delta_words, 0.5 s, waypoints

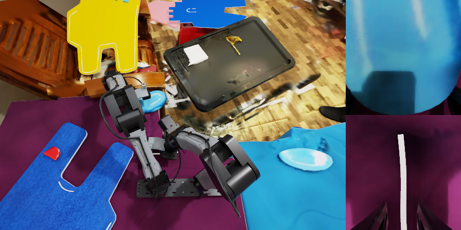R -62 822 252, -41 91 -4, 0 4 100, 34. L -192 815 505, 31 94 14, 36 2 -93, 96. Camera 838, -2 88 48, 100 2 0

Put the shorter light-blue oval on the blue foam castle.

R right 5 up 56 away 28 tipaway 2 cw 7 L left 33 up 58 near 56 tipnear 1 ccw 16 tipright 1 close 13
